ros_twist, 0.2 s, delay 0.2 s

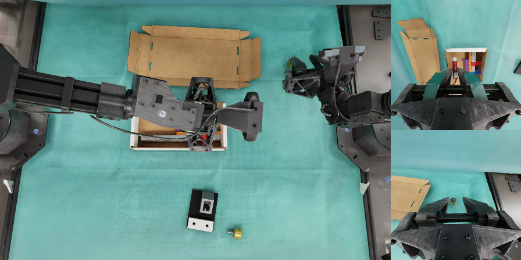R 185 -283 56, 86 9 -50, 12 -99 2, 39. L 32 -28 78, 27 -17 -95, -96 1 -27, 13. Camera -130 9 684, 20 -2 -98, 1 -100 2

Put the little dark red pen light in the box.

right_twist: {linear: {x: 0.011, y: 0.021, z: -0.035}, angular: {x: 0.03, y: 0.00, z: 0.01}}
right_gripper: {position: 0.046}
left_twist: {linear: {x: 0.010, y: -0.004, z: -0.052}, angular: {x: 0.01, y: 0.00, z: 0.03}}
left_gripper: {position: 0.000}
